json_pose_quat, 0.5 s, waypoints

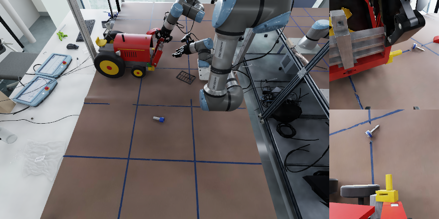R 454 -83 201, 38 -19 -90, -91 7 -40, 40. L 331 -23 146, 71 -41 -58, -50 -86 0, 61. Camera 375 1114 1009, 2 -56 -83, -100 -3 0
{"right": {"position": [0.454, -0.083, 0.201], "rotation": [0.080, -0.651, 0.727, -0.203], "gripper": 0.040}, "left": {"position": [0.331, -0.023, 0.146], "rotation": [0.120, 0.857, -0.231, 0.445], "gripper": 0.061}}

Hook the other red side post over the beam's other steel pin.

{"right": {"position": [0.454, -0.079, 0.200], "rotation": [0.056, -0.643, 0.730, -0.227], "gripper": 0.000}, "left": {"position": [0.331, -0.023, 0.147], "rotation": [0.122, 0.856, -0.229, 0.446]}}
